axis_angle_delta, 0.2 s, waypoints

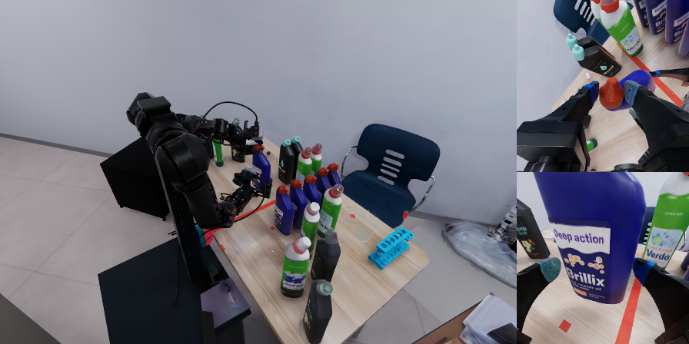R 352 55 126, 89 45 -1, 45 -89 -2, 93. L 356 59 262, 80 -11 -59, -50 -67 -55, 32. Camera -120 -639 784, 44 66 -60, 83 -55 0

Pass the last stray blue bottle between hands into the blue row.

right position: 0.4 0.3 -0.1; rotation: 0.72 -0.68 -0.12 0.4; gripper: 5.3
left gripper: 0.0
